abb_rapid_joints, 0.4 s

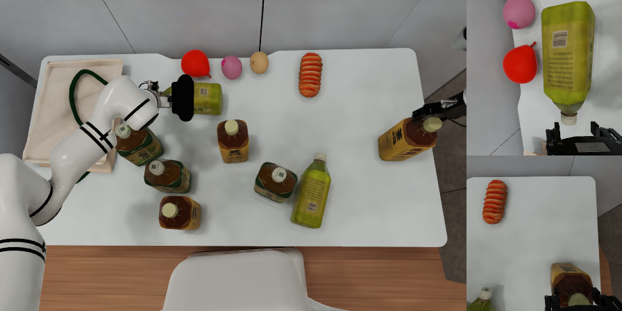R joints 47 56 57 58 89 -80 -177, 405 -420 205, 11 0 -99, 0 -100 0, 53. L joints -54 -96 127 59 -36 -66 42, 521 237 95, 47 17 -87, -88 8 -46, 53. Camera 155 -6 848, 25 4 -97, -1 -100 -4
T_ROB_R: MoveAbsJ [46.9,55.9,56.6,58.2,89.5,-79.8,-176.6], vmax, fine, tool0;
T_ROB_R: g_MoveTo 53.3;
T_ROB_L: MoveAbsJ [-54.2,-95.6,127.2,59.3,-35.9,-65.9,42.2], vmax, fine, tool0;
T_ROB_L: g_MoveTo 52.5;

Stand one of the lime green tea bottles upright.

T_ROB_R: MoveAbsJ [46.9,55.9,56.6,58.2,89.4,-79.8,-176.6], vmax, fine, tool0;
T_ROB_R: g_MoveTo 54.0;
T_ROB_L: MoveAbsJ [-58.0,-102.4,126.8,38.0,-37.4,-53.1,49.9], vmax, fine, tool0;
T_ROB_L: g_MoveTo 44.0;
